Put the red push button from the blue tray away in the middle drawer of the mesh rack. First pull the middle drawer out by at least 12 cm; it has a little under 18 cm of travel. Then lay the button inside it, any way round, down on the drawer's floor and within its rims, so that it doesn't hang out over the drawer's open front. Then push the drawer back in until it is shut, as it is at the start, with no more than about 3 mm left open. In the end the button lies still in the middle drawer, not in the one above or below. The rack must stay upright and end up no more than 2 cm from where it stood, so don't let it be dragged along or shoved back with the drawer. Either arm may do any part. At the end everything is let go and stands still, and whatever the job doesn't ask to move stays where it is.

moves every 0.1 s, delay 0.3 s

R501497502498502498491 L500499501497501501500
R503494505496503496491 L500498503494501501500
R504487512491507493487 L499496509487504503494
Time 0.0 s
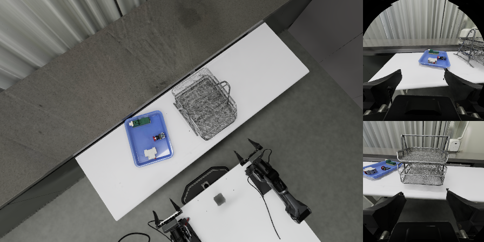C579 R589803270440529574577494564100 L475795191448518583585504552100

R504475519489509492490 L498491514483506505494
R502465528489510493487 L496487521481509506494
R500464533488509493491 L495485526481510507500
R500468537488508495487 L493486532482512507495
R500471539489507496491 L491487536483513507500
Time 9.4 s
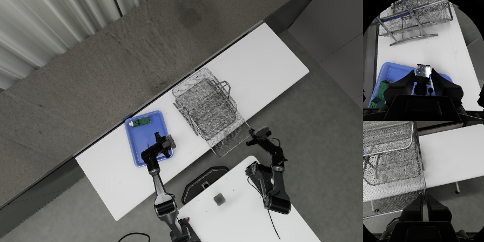C579 R605806292465570562590506544007 L484807279536585538545520413038

R499503495499500503500 L502498500
R498503497499500503500
R497503498499500503500
R497503499499500503500
R497503499499500503500
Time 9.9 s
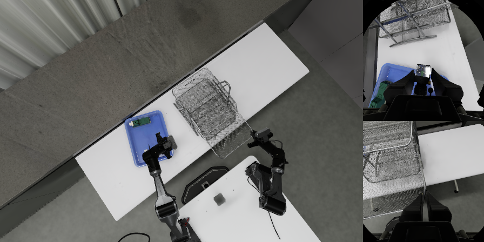C579 R606806290466570563590505544007 L486806278536585538545520413038

R497502499499500503500
R497502499499500503500
R497501499
R498501499
R498500499
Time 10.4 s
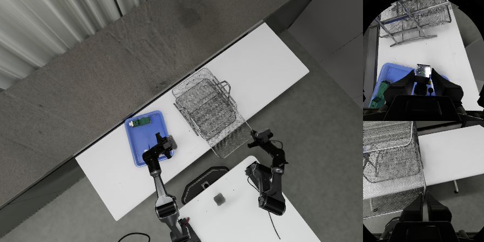C579 R606806290465569563590505544007 L486806278535585539545521413038

R498500499
R498500499
R498500499
R498500499
R498501499
R498501499
hold
L504498497499499499490
L507497495499498499490
L516493489499495499490
L524490484498493498490
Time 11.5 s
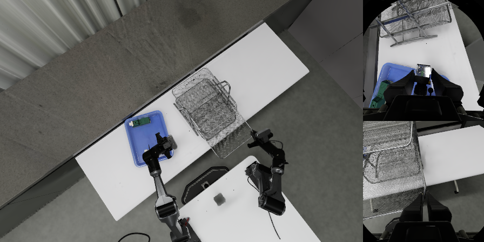C579 R606806290465569564590505544007 L486806278535585539546521413038

L529489480498491498490
L531488479498489498490
L531490480497488498490
L531492482497488499490
L532494486497488499490
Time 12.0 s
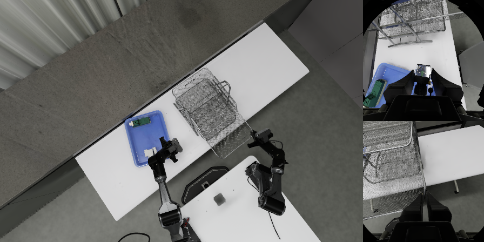C579 R606806290465569564590505543007 L496801271534585541555517418038

L533496490497489499490
L534498496497488499490
L535500501497488500490
L534503507497488500490
L534504512497488500490
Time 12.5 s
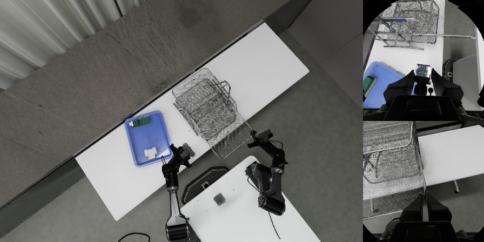C579 R606806290465569564590505543007 L513795263530585543569511429038

L533503517498488501490
L532504521499487501490
L532506522499487501490
L532506523499488501490
L532505523500488501490
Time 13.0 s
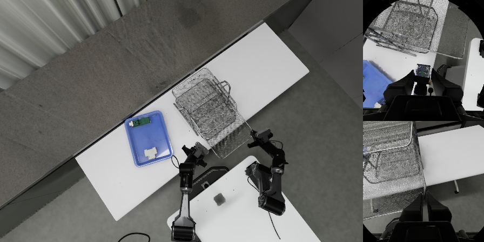C579 R606806290465569564590506543007 L529794265526587542579505439038

L532504522500488502490
L532504521499488502490
L532503521500488502490
L531505521500489502490
L531506522501490502490
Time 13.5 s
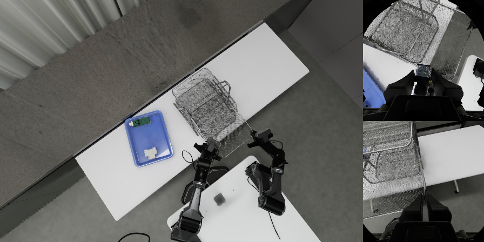C579 R606806290465569564590506543007 L545795271522588542589500454038

L528511522502493503490
L526516521503495504490
L518520519504498505490
L511521517505499505490
L503518515505500505490
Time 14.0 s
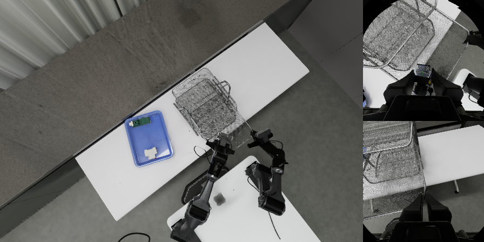C579 R606806290465569564590506543007 L561800276519590540594496466038

L500512516507500504490
L498505515508500504490
L497503514507501504490
L496503511506501504490
L495503510505501505490
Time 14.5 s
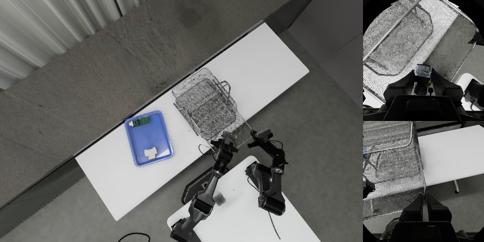C579 R606806290465569564590506543007 L566808277517590540594496467038

L494503510505501505519
L494502509505501505519
L494503509505501505516
L495501510505501505500
L495498508505501504500
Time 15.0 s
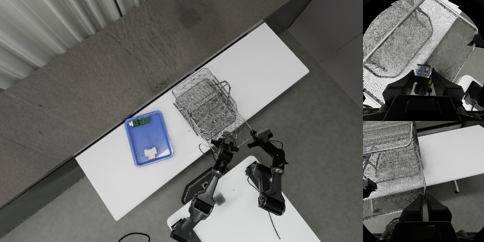C579 R606806290465569564590506543007 L566809278518590540594496467054

L497497506503501502500
L499495504
L499492500
L498489498
L496481492
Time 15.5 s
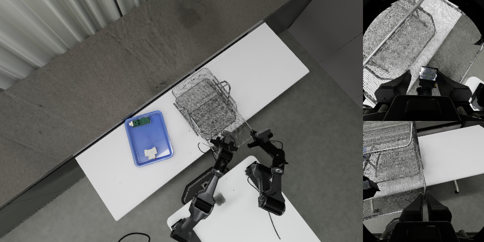C579 R606806290465569564590506543007 L565810280515589543594501467056

L494471486
L492466482
L492466480
L494475483
L496484486
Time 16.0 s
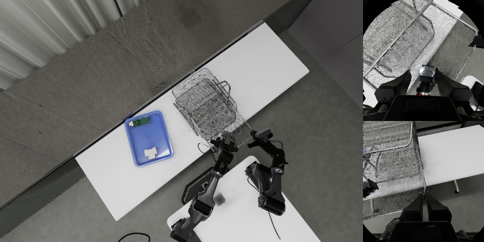C579 R606806290465569564590506543007 L564802278515588545594501467056

L497493490
L497499493
L498502495
L498502496
L498502496
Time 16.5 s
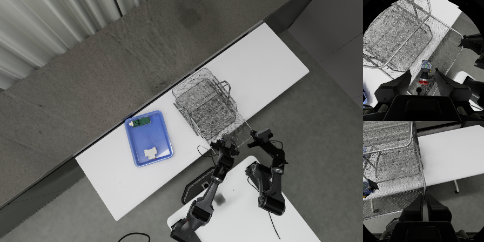C579 R606806290465569564590506543007 L563794274516588545594501467056

L498502496
L499501497
L499500498
hold
hold
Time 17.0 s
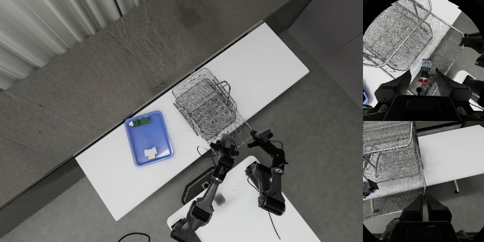C579 R606806290465569564590506543007 L562795273515589544594501467056

hold
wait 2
R499500502 L497499497500499500500
R497499505 L494497495
R492499512 L487492489501497500500
R490499518 L481488486501496500500
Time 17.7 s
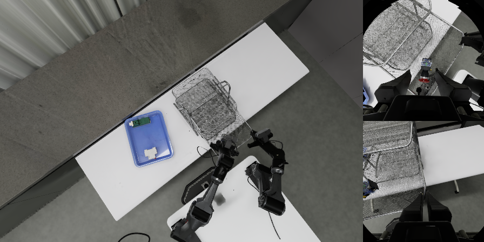C579 R606806290465569564590506543007 L562795273514589543594501466056

R486498527 L475487484502496499500
R483498532 L473488483502496499500
R481497536 L469492483502495499500
R480496538 L469494483501495499500
R480496539502501498500 L470497483501495499500
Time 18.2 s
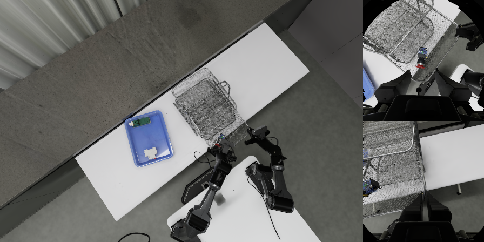C579 R600806296463569562589508544007 L555790264513589543595502468056

R480495539502501498500 L470498483501495500500
R482495536503501498500 L470501482501495500500
R485496533502502497500 L470502482500495500500
R489498527502502497500 L472504485500496500500
R492497523502502497500 L475505487500496500500
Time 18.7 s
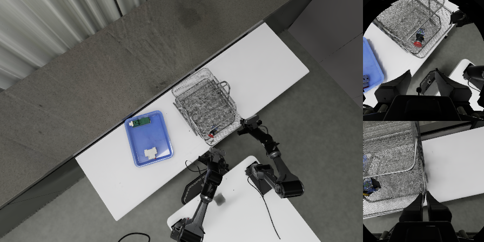C579 R590806310462570561589509545007 L543786254511588545596502474056

R497497517503501497500 L482507493500496500500
R500497512503501497500 L488508497499497500500
R502498508503501497500 L494509502
R504498507503501497500 L497510505
R504498506503501497526 L499510506
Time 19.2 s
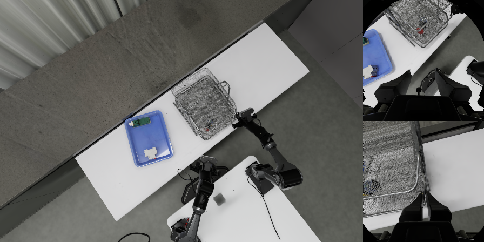C579 R585807317463570560589510544007 L533784247509588547598502478056

R505498505503500497526 L499511506
R506493507505500496515 L499511506
R508486512509500495500 L499511506
R508485512509500495500 L500510506
R506486510508500496500 L500508504
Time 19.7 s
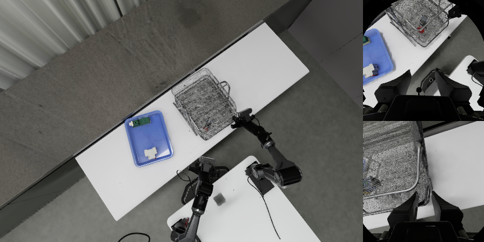C579 R584810315461573556589515543032 L532783246509588547598502479056

R504489506506500497500 L500505502
R503491501503500499500 L500502501
R504492497
R507486489
R509483483
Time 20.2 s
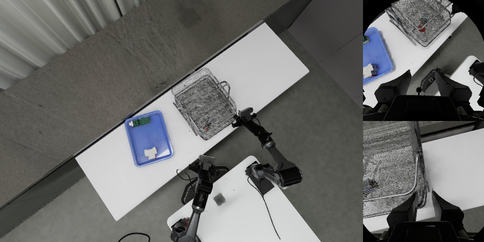C579 R585807318464570561590507544032 L532786248508588546598502479056

R507488485
R507491485
R508493486
R508493487
R507495489
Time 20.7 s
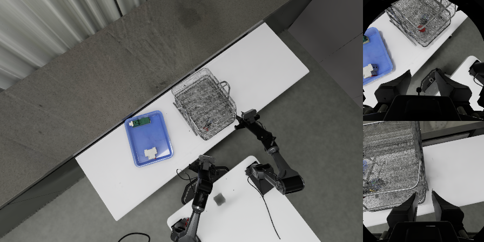C579 R588800314464569562589507545032 L532786248508588546598502479056

R506497492
R506499494
R505499495
R505498495
R505498495
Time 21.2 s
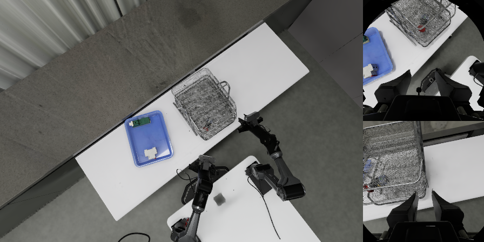C579 R590796309464570562589507545032 L532786248508588546598502479056

R504498497
R503500499
R502501501
R501502502
R501502503
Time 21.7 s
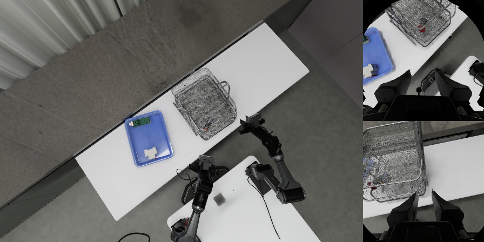C579 R591794307464570561589507545032 L532786248508588546598502479056

R501502503
R501502503
R501502503
R501501503
R501501502
R501501502
R500501502
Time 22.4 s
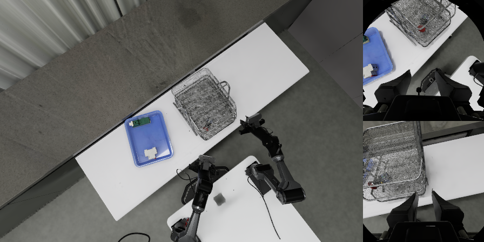C579 R591794307464570561589507544032 L532786248508588546598502479056

hold
hold
hold
hold
hold
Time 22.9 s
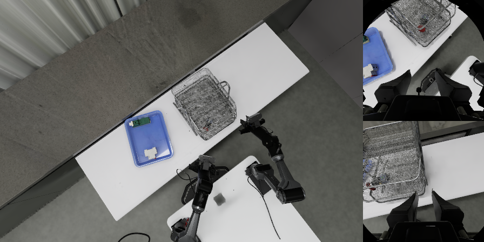C579 R592795307464571561590507544032 L532786248508588546598502479056

hold
hold
hold
hold
hold
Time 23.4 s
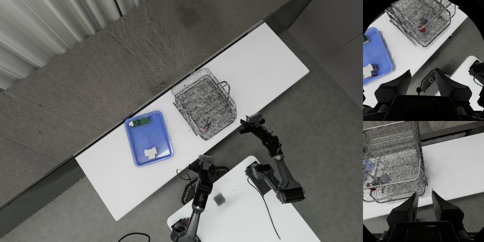C579 R592795307464570561590508543032 L532786248508588546598502479056

hold
hold
hold
hold
hold
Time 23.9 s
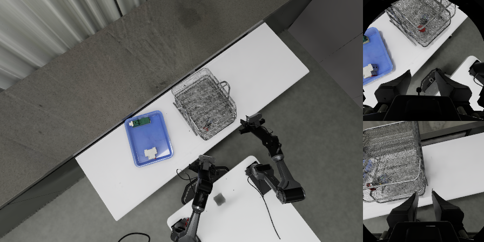C579 R592795307464570561590508543032 L532786248508588546598502479056

done
